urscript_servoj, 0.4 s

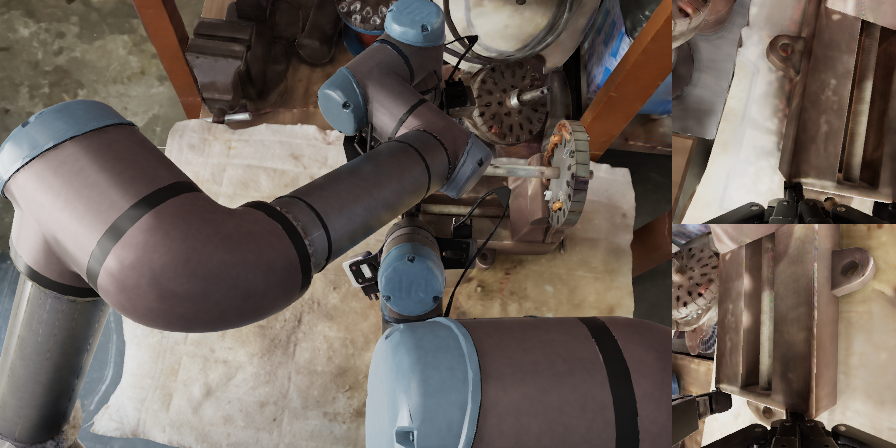R joints 98 -67 140 -197 -97 274, 491 -80 30, 57 -2 -82, -82 -6 -57, 0. L joints 53 -52 84 -116 -102 -139, 581 -76 34, -20 -9 -98, -95 -22 22, 0. Camera 75 -14 1010, 38 5 -92, 12 -99 0
servoj([1.7173, -1.1778, 2.4452, -3.4375, -1.6876, 4.7856]) # right
rq_move(255) # right
servoj([0.9284, -0.9096, 1.4615, -2.0193, -1.7774, -2.4232]) # left
rq_move(254) # left

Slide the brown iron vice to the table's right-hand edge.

servoj([1.6874, -1.1845, 2.4533, -3.4408, -1.6757, 4.7682]) # right
rq_move(254) # right
servoj([0.9159, -0.8963, 1.4386, -2.0157, -1.7777, -2.4323]) # left
